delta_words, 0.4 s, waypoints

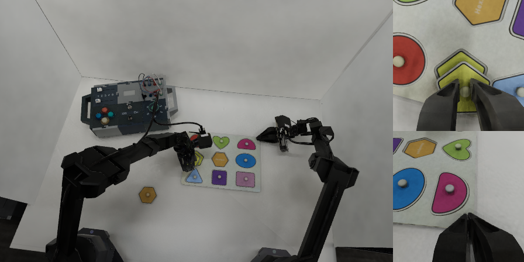R 278 918 417, -85 52 0, 1 1 100, 0. L -5 906 324, 33 94 5, 20 -2 -98, 11. Camera 934, 1 90 44, 100 -1 0

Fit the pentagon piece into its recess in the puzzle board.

R down 6 near 3 tipaway 0 L right 21 up 4 away 12 tipaway 2 tipright 1 close 11
